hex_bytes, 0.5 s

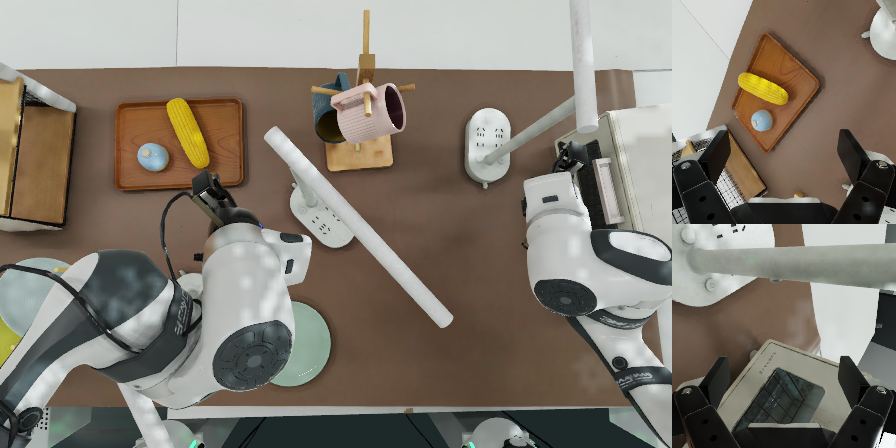R 421 703 197, 32 63 71, 24 -78 58, 86. L -171 597 107, -29 79 54, 50 61 -61, 88. Camera 864, 0 99 11, 100 0 0

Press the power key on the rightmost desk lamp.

8087FB80880B7FB80A00A800800800800800800000
